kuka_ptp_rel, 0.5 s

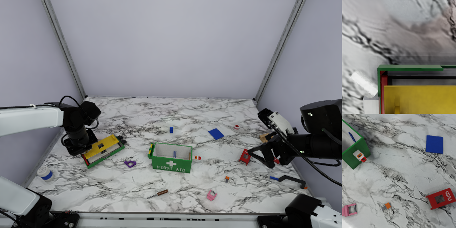R joints 34 37 53 -61 -2 -2, 162 -285 236, 58 43 -69, 60 -80 0, 95. L joints -20 83 52 -53 -13 -61, 251 349 75, 18 18 -97, 66 -75 -2, 4. Camera -175 -1 643, 76 0 -65, 1 -100 1

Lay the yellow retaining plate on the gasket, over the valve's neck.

L: PTP_REL {A1 -0.05, A2 0.05, A3 -0.08, A4 0.04, A5 -0.01, A6 -0.04}
L: GRIP(0.0)
